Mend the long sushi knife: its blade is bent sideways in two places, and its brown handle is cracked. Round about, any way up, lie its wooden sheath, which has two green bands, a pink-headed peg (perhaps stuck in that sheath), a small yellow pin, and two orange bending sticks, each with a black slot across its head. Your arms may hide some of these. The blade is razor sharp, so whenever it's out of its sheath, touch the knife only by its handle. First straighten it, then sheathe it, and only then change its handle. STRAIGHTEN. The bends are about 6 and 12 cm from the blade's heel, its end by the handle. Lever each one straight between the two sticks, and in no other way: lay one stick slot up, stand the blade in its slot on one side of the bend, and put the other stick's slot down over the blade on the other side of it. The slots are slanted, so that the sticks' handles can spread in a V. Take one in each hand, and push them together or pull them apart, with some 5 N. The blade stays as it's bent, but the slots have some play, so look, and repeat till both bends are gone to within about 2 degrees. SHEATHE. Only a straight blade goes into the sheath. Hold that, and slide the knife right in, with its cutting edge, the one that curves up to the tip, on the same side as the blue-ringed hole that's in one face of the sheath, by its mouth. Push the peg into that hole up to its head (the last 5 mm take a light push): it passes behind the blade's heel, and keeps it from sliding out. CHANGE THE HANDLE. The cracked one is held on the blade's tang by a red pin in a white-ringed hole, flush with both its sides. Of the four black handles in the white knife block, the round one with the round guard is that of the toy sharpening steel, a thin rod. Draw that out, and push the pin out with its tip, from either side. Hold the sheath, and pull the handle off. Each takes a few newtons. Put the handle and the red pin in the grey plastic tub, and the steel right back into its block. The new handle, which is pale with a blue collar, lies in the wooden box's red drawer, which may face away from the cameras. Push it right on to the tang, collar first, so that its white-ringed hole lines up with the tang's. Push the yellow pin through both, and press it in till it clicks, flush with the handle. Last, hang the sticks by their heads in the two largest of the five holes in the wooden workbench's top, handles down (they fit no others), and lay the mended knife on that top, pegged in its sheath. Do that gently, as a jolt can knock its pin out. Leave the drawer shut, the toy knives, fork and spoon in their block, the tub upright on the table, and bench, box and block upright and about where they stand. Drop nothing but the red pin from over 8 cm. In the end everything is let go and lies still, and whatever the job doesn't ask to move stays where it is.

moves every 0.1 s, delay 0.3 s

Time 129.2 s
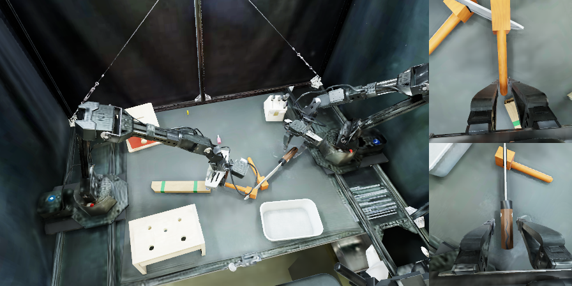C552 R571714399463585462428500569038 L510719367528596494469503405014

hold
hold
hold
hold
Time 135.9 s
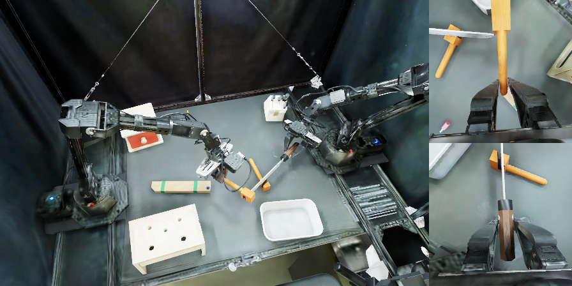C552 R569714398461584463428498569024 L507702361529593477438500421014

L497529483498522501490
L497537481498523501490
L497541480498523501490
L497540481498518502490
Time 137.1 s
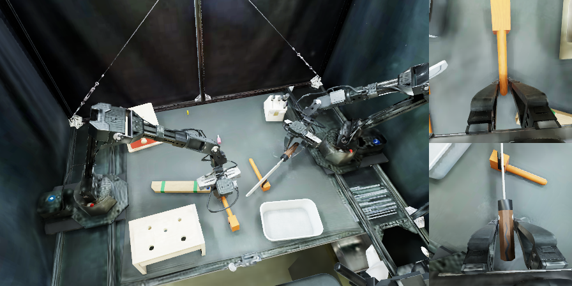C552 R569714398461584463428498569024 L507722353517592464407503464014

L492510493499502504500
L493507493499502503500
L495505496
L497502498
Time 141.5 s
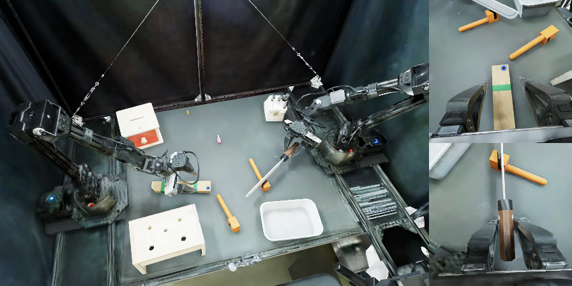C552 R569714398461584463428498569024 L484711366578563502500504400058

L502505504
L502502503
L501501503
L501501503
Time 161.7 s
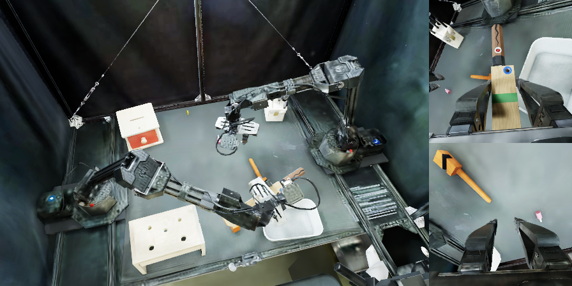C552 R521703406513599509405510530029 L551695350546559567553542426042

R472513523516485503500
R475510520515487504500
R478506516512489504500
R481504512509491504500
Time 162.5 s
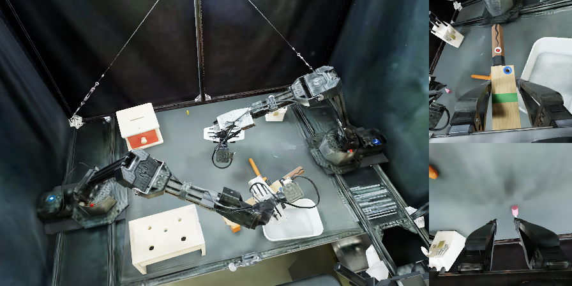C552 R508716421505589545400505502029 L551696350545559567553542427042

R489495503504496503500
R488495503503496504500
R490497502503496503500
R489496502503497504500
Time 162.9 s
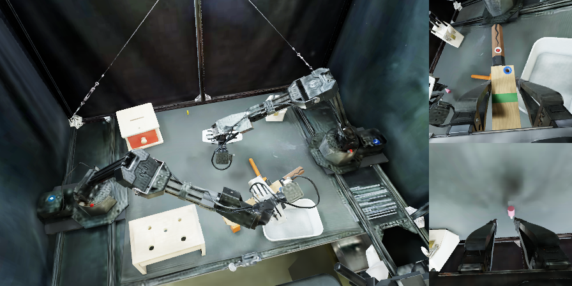C552 R505719423503587550400505497029 L551696350545559567553542427042

R492494501502498503500
R493493500501499503500
R493491499501499503500
R493491499500499503500
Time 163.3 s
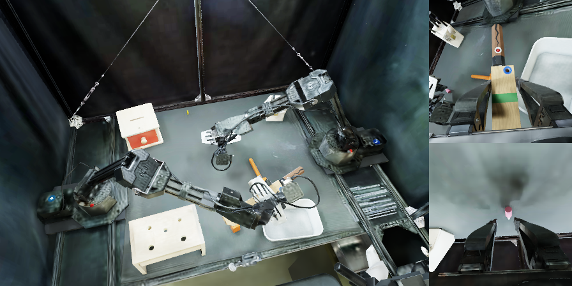C552 R504720424501585553400505494029 L551696350545559567553542427042

R493490498500499504500
R493490498500499504500
R495491498500500503500
R496491499
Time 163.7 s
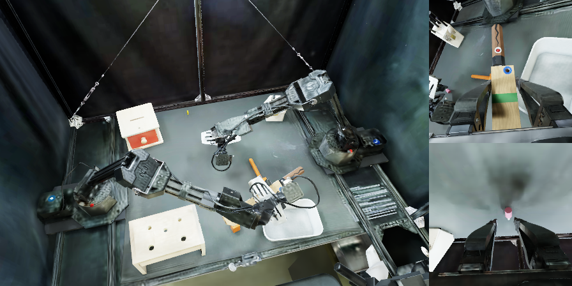C552 R504721425501585553400505493029 L551696350545559567553542427042

R496492500
R498495501
R500497501
hold
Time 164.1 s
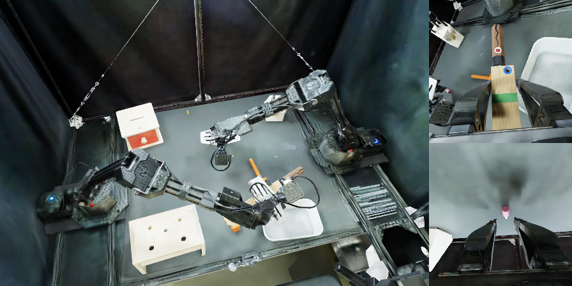C552 R502719424499585553400503493029 L551696350545559567553542427042

hold
hold
hold
R500508503501495500500
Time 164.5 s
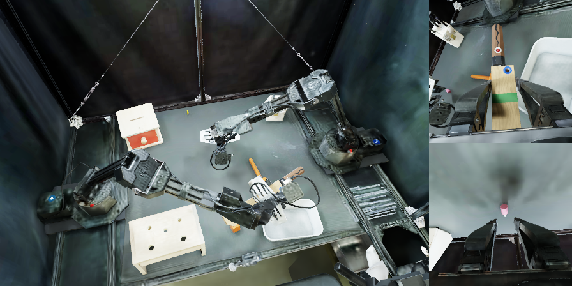C552 R502718424498585553400502493029 L551696350545559567553542427042

R499515507501491501500
R501523507501493500500
R502525508500496499500
R503520508
R506515506
R507512504
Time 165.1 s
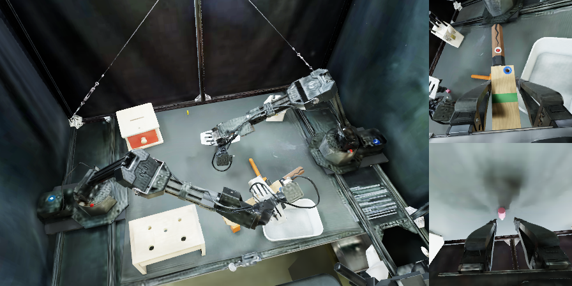C552 R500721425491584554401499486029 L551696350545559567553542427042

R507511503
R506510503
R506511502
R505509503501500498471
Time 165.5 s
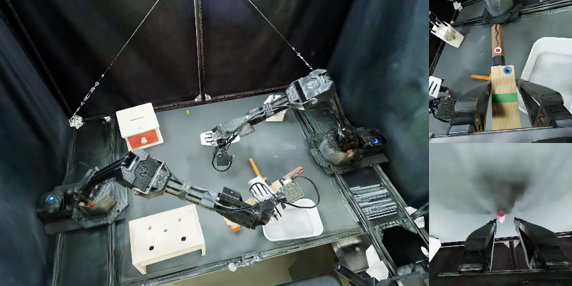C552 R500723426491584553401499485029 L551696350545559567553542427042

R502505502500500499471
R501502501500501500485
R501502500500501500488
R501502501500500500488
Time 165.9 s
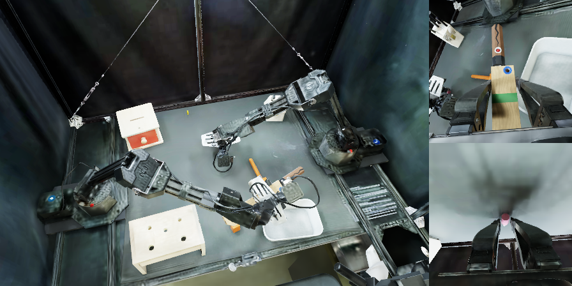C552 R501725426492584554401501485014 L551696350545559567553542427042

R501502500500500499488
hold
R502502501
hold
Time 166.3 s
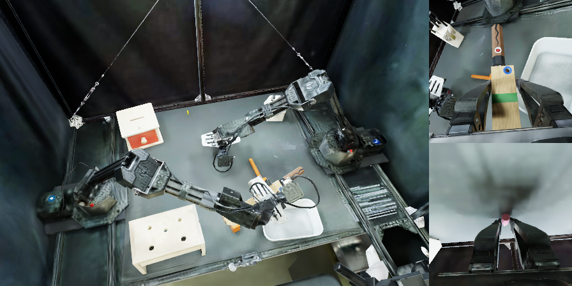C552 R501725426492584554401500485013 L551695350545559567553542427042

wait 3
R502484498
R504468497499500499490
R510452485494499500490
R513442475489498503490
R518443466486497503490
R523447462485496502490
R525450457484496501490
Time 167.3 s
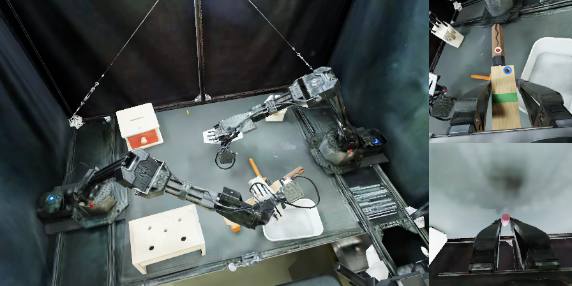C552 R505717424495586550401503485013 L551695350545559567553542427042

R526452456484496501490
R529456454483496500490
R530458453482495500490
R528464456483495500490
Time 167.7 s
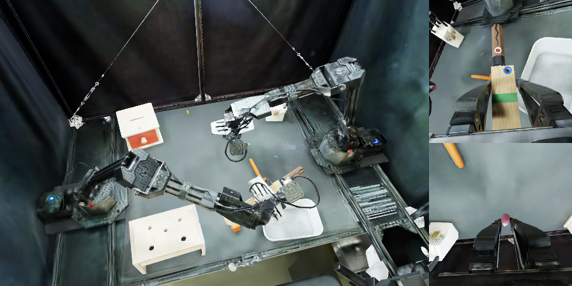C552 R512701413493594534402499483013 L551695350545559567553542427042

R525470460485496500490
R523475463486496500490
R523478464486496500490
R524479463486496500490
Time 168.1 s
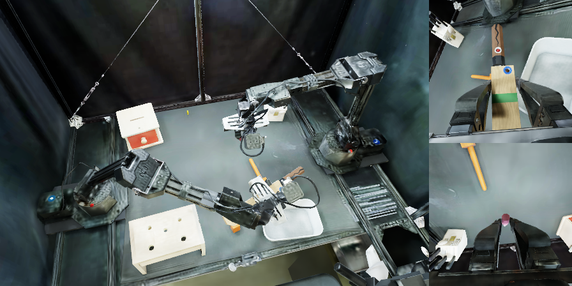C552 R522688399492599514402495480013 L551695350545559567553542427042

R524481462486496500490
R525484461486495500490
R526487460485495500490
R526487461485495500490
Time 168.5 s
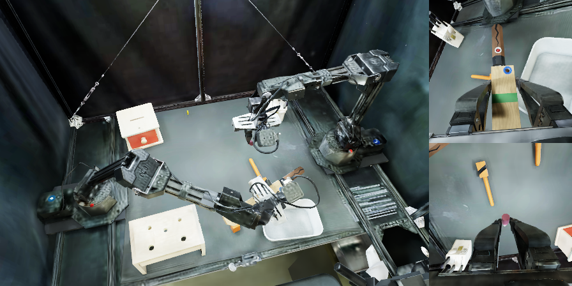C552 R528682389492600500403493478013 L551695350545559567553542427042

R525491461485496500490
R526493460484496500490
R526495460484496500490
R526497460484496500490
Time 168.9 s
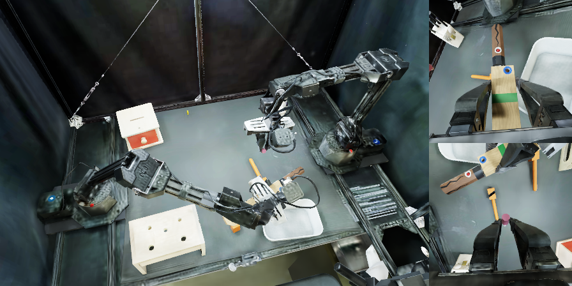C552 R538678376494598481403489476013 L551695350545559567553542427042

R526500460484495500490
R526502460485495499490
R524505462485496499490
R521508467487497499490
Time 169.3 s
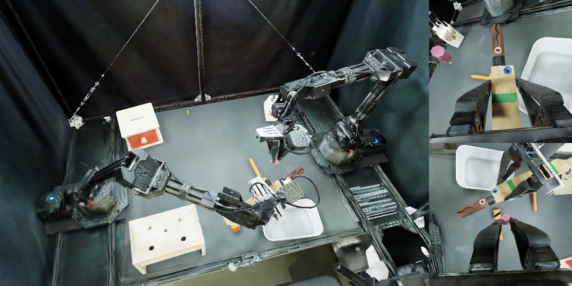C552 R546677363495593464404485475013 L551695350545559567553542427042

R518509472489497500490
R515506476491497500490
R511504481493498500490
R505505486495499499490
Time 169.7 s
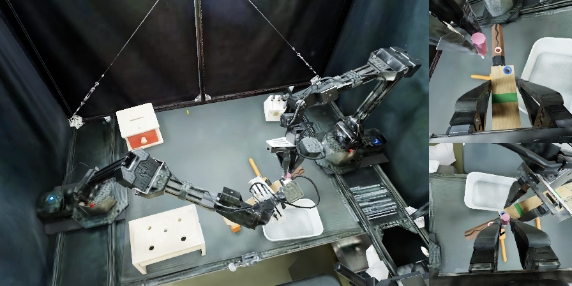C552 R554680352497587450405482474013 L551695350545559567553542427042

R500507491496499499490
R498507493
R497507495
R496507495
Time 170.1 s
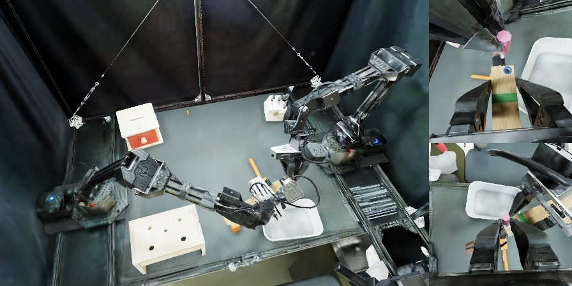C552 R556682348497583444406480474013 L551695350545559567553542427042

R496507496
R496507496
R498505497
R498503497
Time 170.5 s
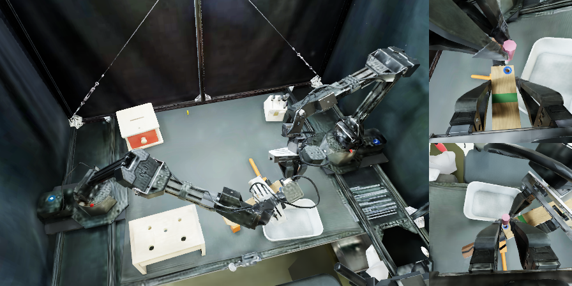C552 R555685346498582443406479474013 L551695350545559567553542427042

R500501497
R500501497
R501501497
R500500497
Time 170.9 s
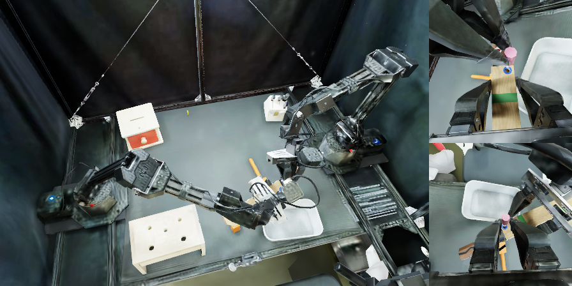C552 R554686346498582443406479474013 L551695350545559567553542427042

R500500497
hold
hold
hold
hold
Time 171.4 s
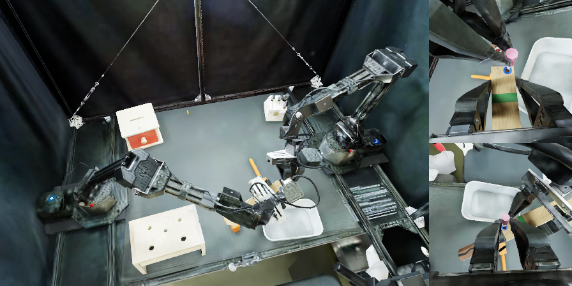C552 R554686346498582443406480474013 L551695350545559567553542427042

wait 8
R499502501
R499505502
R499505502
R498507503
R499509505
R499508505
R499509506
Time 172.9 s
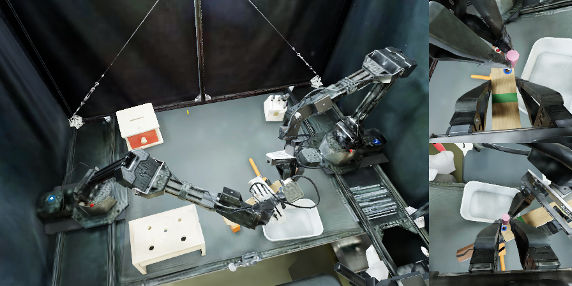C552 R554687345498582442406479473013 L551695350545559567553542427042

R500510506
R500509506
R499509507
R500510507500500500490
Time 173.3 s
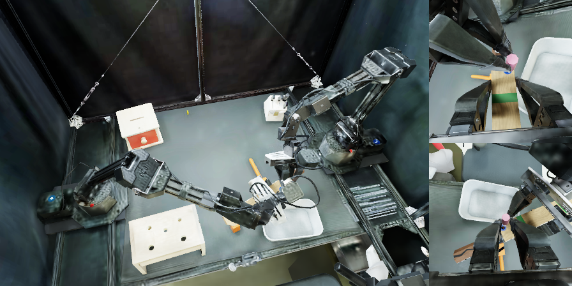C552 R553688346498582442406479473013 L551695350545559567553542427042

R501510506
R500511507
R499512508
R499512508501501500490 L501497499
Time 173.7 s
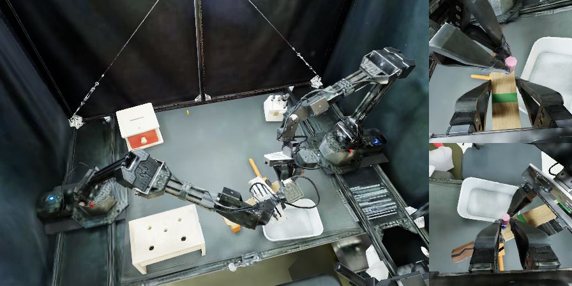C552 R553690346498581442406478472013 L551696350545559567553542427042

R499513509 L501497499
R499515510 L500496500
R500500500500500500490 L501496500
R500500500 L501496500
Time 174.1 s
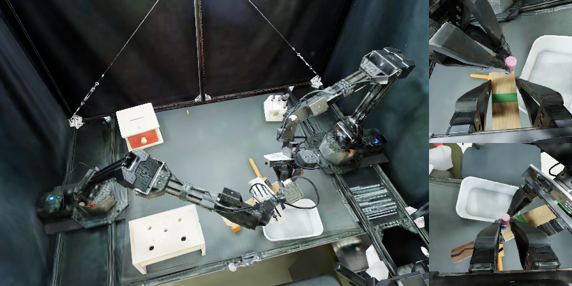C552 R553691346497580441407476472013 L551697350544560567553542427042

R500502501 L501495499
R500503502 L501496499
R500502502 L500496500
R499502503 L500497501
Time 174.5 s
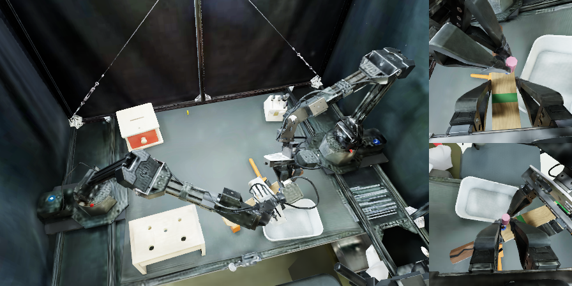C552 R553691346497580440407475471013 L551697350544560567553542427042

R500502503 L500497500
R500499501 L500498500
R502497500 L500498500
R502497503503501499490 L500497500
R503498505505502499490
R502498504504501500490 L499499498
R502499502
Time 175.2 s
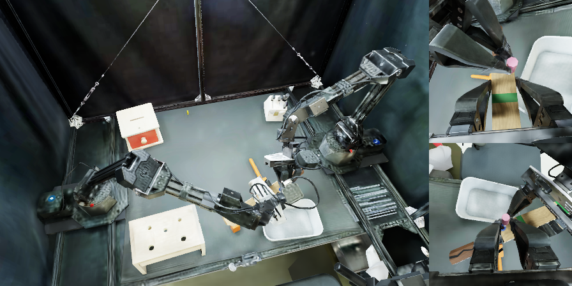C552 R553690346497580441407476472013 L551696351545559567553543427042

R501500502 L499500497
R501500502
L499501498
R501500502 L499501498
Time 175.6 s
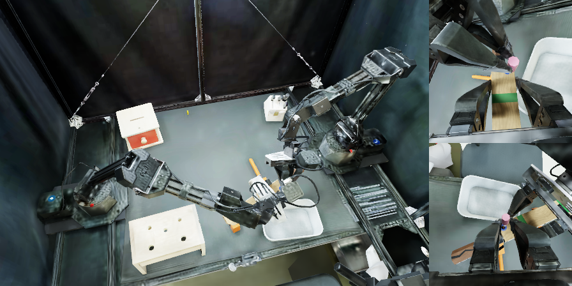C552 R553690347497582443407477472013 L551696351545559567554543427042

L499502499
hold
hold
L500502499
hold
